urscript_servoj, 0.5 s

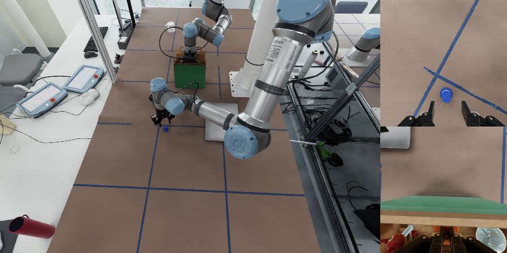R joints 28 -40 90 -99 109 -20, 422 -9 110, 0 1 -100, 100 -1 0, 13. L joints -53 -110 -88 -105 -125 14, 558 420 67, 0 0 -100, -89 -46 0, 55. Camera 378 1109 1013, 2 -58 -82, -100 -4 -1
servoj([0.4917, -0.6961, 1.5777, -1.7223, 1.9086, -0.3550]) # right
rq_move(217) # right
servoj([-0.9295, -1.9113, -1.5371, -1.8370, -2.1882, 0.2480]) # left
rq_move(95) # left

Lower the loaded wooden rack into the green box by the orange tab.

servoj([0.4896, -0.7011, 1.5669, -1.7115, 1.9075, -0.3523]) # right
rq_move(254) # right
rq_move(96) # left
